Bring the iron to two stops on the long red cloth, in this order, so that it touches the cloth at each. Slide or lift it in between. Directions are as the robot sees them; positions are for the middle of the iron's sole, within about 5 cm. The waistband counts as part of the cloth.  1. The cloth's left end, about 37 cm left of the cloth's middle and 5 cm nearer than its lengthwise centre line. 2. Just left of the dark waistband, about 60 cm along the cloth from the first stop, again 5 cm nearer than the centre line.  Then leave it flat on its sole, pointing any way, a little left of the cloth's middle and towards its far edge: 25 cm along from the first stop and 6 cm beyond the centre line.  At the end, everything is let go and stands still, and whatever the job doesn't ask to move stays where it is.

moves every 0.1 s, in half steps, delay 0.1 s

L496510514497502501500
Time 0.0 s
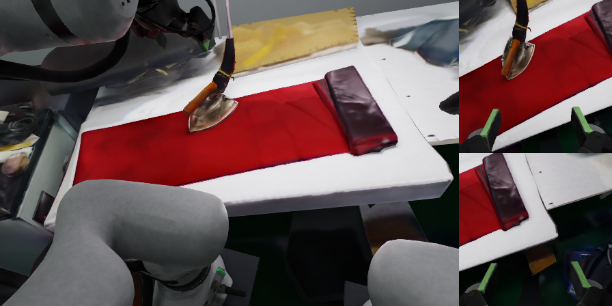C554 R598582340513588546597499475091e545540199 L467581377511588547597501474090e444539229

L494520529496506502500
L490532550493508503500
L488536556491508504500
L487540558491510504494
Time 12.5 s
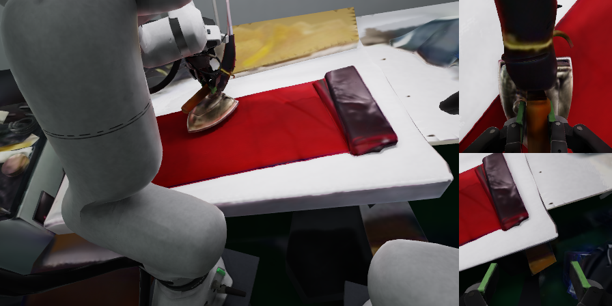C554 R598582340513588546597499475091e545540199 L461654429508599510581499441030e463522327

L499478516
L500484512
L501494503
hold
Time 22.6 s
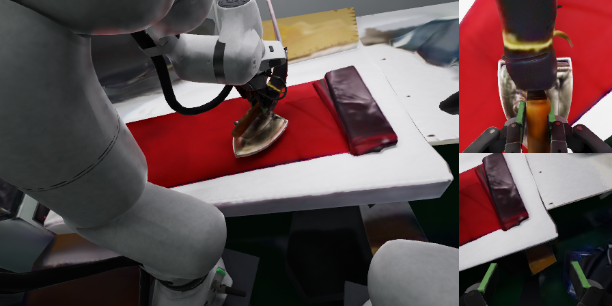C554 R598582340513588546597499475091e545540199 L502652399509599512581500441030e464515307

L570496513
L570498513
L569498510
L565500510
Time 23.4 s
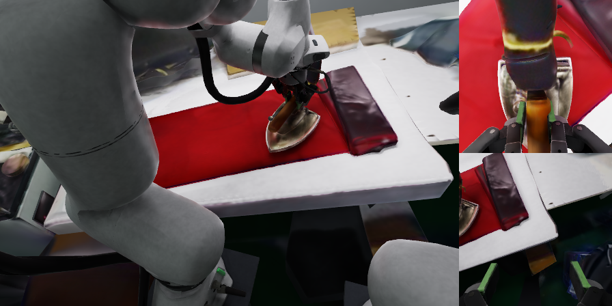C554 R598582340513588546597499475091e545540199 L528654403509599512581500441030e473519317

L521516504
L515508502
L506506502
L497506501
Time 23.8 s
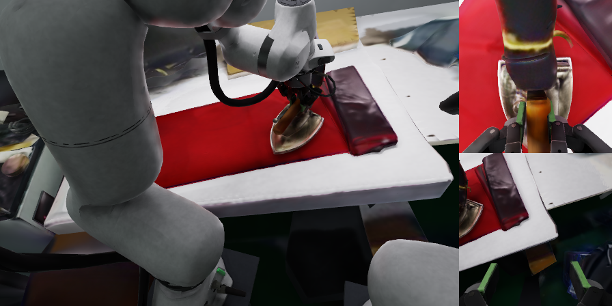C554 R598582340513588546597499475091e545540199 L531658403509599512581500441030e475521320

L498512499
L501510498
L503506499
L503508499
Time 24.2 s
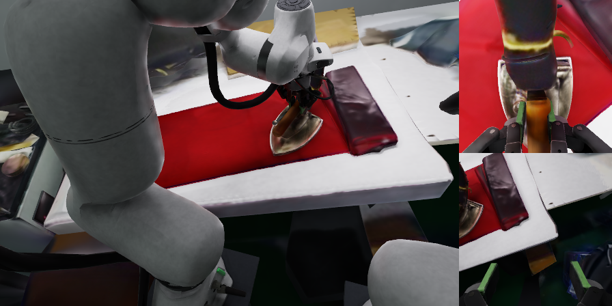C554 R598582340513588546597499475091e545540199 L531660403509599512581500441030e476522322

L503512499
L501512498
L501512498
L501512498
L501512498
L501512498
L501512498
L501510498
L501510498
L501510498
L501510498
L501510498
L501510498
L501510498
L501500498
L501490498
L501480498
L499470497
L488458500
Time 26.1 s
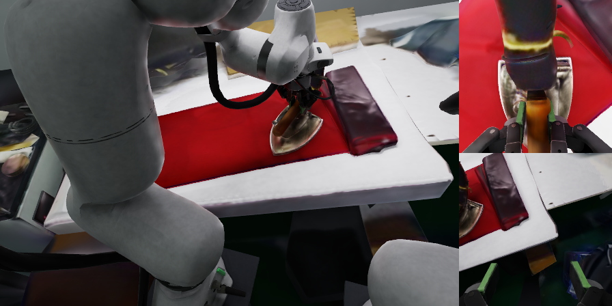C554 R598582340513588546597499475091e545540199 L531659404509599512581500441030e475522321

L476454501
L450464504
L436474504
L429484507
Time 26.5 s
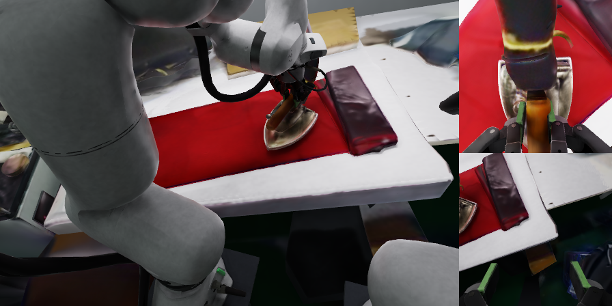C554 R598582340513588546597499475091e545540199 L525653405508599512581500441030e472519317

L431486508
L437486510
L435488509
L433488509
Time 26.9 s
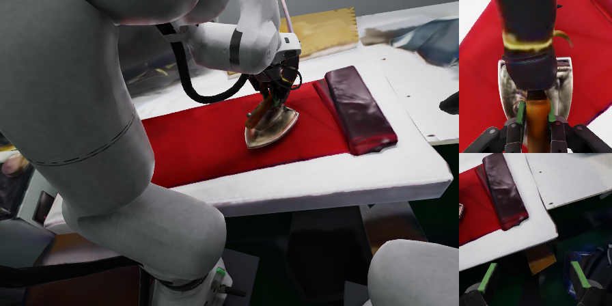C554 R598582340513588546597499475091e545540199 L510653407508599512581500441030e468517315

L435490509
L435488509
L435488509
L435488509
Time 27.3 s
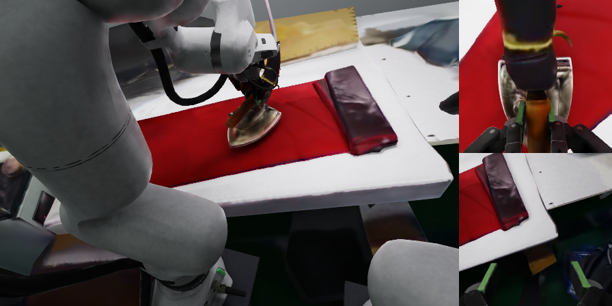C554 R598582340513588546597499475091e545540199 L496653409508599512581500441030e465517314

L434488508
L435488509
L438488508
L435488509
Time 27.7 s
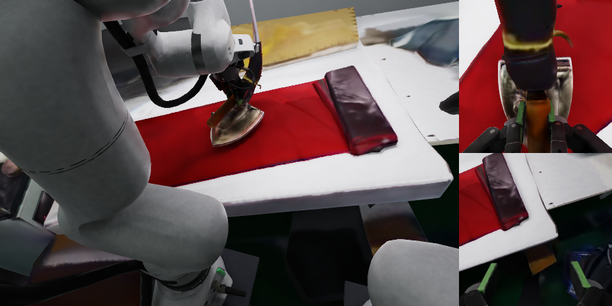C554 R598582340513588546597499475091e545540199 L482653411508599512581501441030e462516313

L435490509
L437488510
L436488512
L436490512
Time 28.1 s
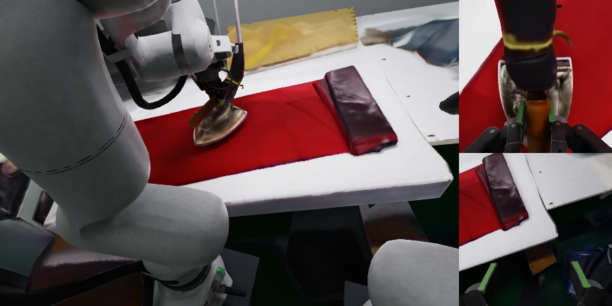C554 R598582340513588546597499475091e545540199 L467652413508599512581501441030e459516314

L438492513
L439492511
L440492512
L440496512
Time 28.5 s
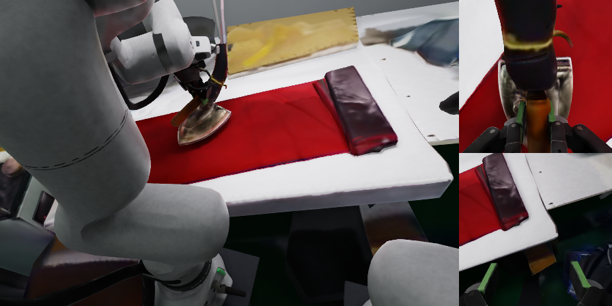C554 R598582340513588546597499475091e545540199 L454653415508599512581501441030e456517316

L444502510
L464500508
L480506506
L487510506
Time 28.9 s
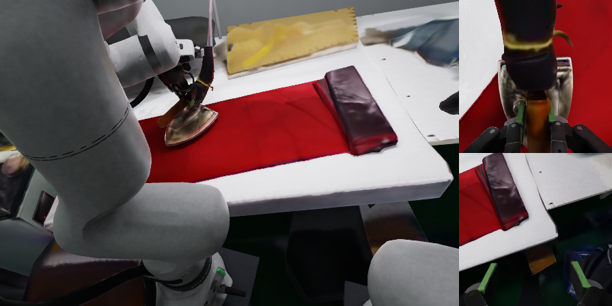C554 R598582340513588546597499475091e545540199 L443655417508599512581501441030e454518319

L483514504
L488504504
L501498503
L506500502
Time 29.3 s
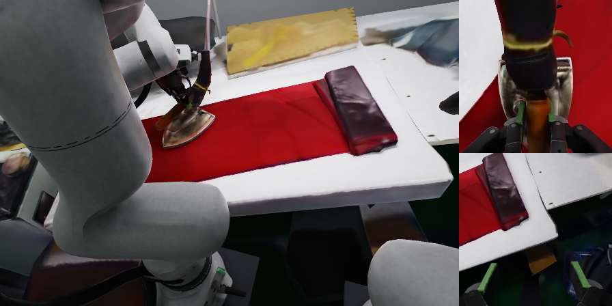C554 R598582340513588546597499475091e545540199 L440658418508599512581501441030e454520322

L504508500
L502506501
L502504501
L502510501
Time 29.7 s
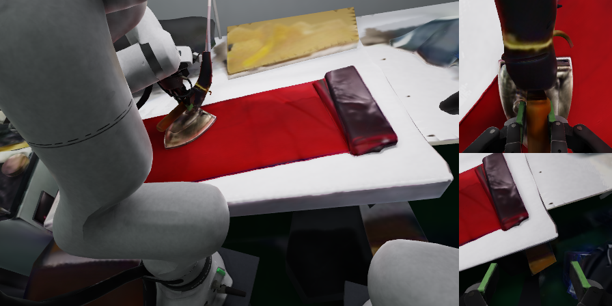C554 R598582340513588546597499475091e545540199 L441660418508599512581501441030e454520324

L503512499
L503512499
L501512498
L501512498
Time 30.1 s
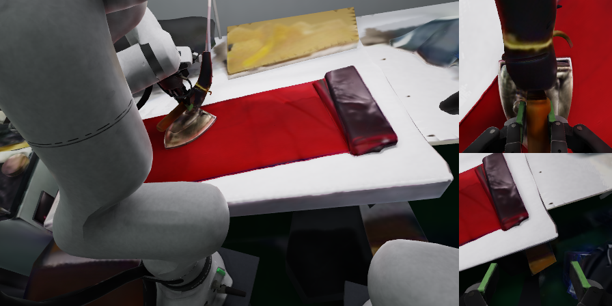C554 R598582340513588546597499475091e545540199 L441660418509599513581500441030e454520324

L501512498
L501512498
L501512498
L501512498
L501512498
L501512498
L501512498
L501512498
L501512498
L501512498
L501506498500500500514
L501502498500500500510
L501502498500500500522
L504506490497502498515
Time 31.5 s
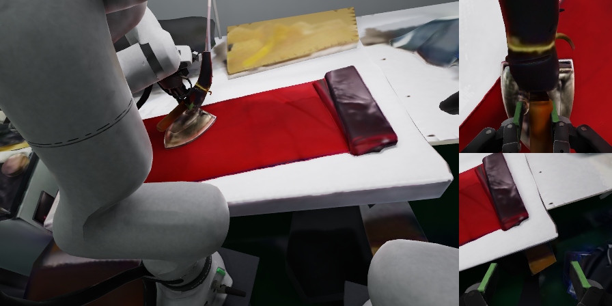C554 R598582340513588546597499475091e545540199 L440659419508599514581501441038e454520324

L503510488496500500511
L502508489
L504508490
L505510489
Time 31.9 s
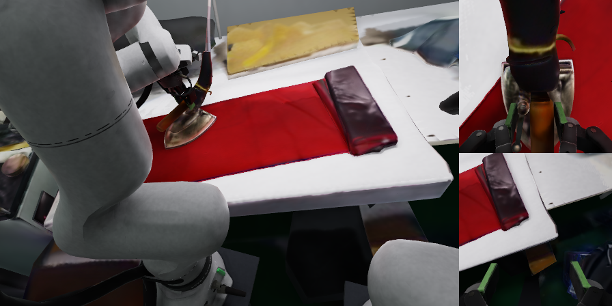C554 R598582340513588546597499475091e545540199 L440659419509599513581501441052e454520324

L503508492
L500504496
hold
hold
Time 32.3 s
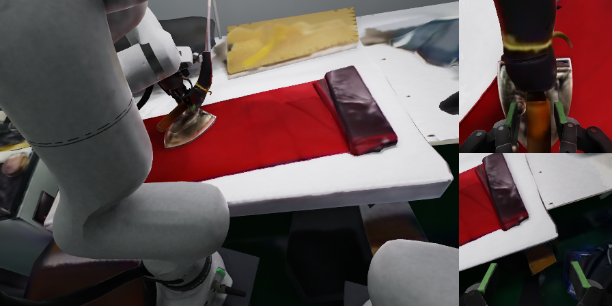C554 R598582340513588546597499475091e545540199 L441660418509599512581500441052e454520324

hold
L499476497500500500523
L498452496500500500523
L491418485498502499536
L485404474498502499525
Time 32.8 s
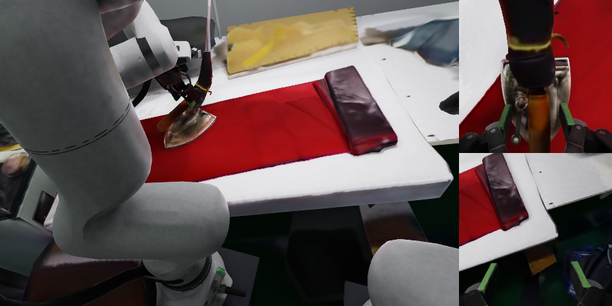C554 R598582340513588546597499475091e545540199 L440654418509599513581501441070e454518319

L477402465500500500515
L475408458500500500505
L482452472
L495486490
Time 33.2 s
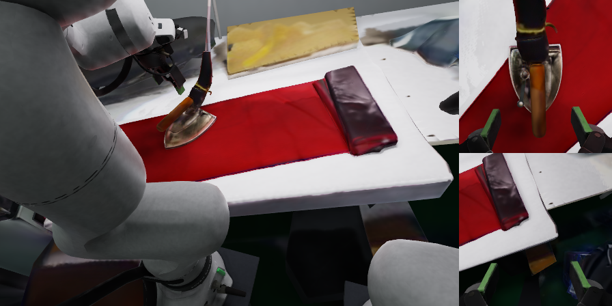C554 R598582340513588546597499475091e545540199 L436636412509599513581501441090e452514303

L503510502
L502504504
hold
hold
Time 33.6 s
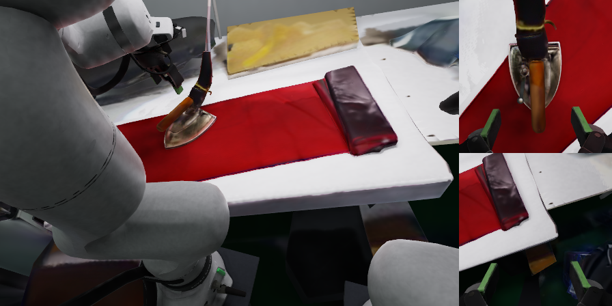C554 R598582340513588546597499475091e545540199 L436635411509599513580501441090e452513301

hold
hold
hold
hold
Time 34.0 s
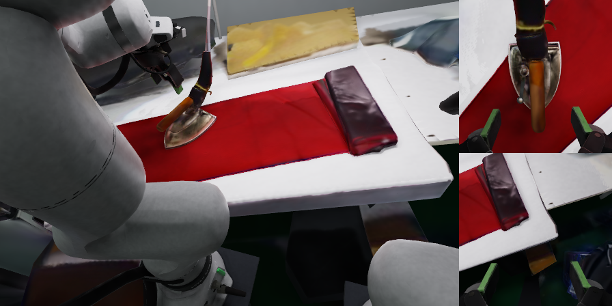C554 R598582340513588546597499475091e545540199 L436635411509599512581500441090e452513301

hold
hold
hold
hold
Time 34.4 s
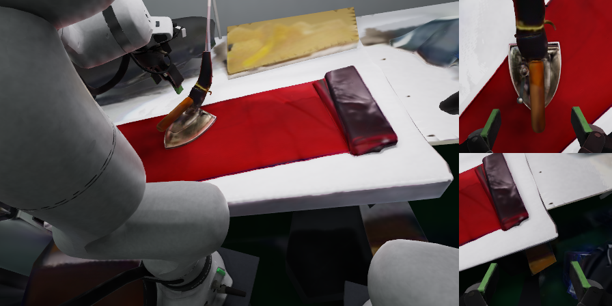C554 R598582340513588546597499475091e545540199 L436634411509599512580500441090e452513301

hold
hold
hold
hold
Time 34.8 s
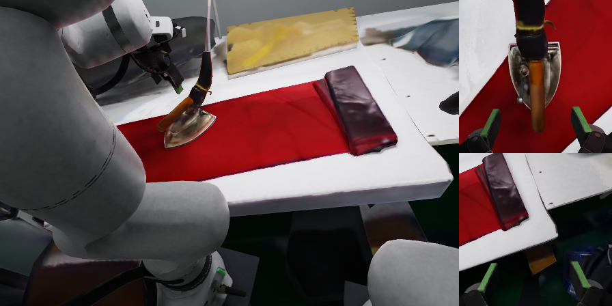C554 R598582340513588546597499475091e545540199 L436634411509599512580500441090e452513301

done
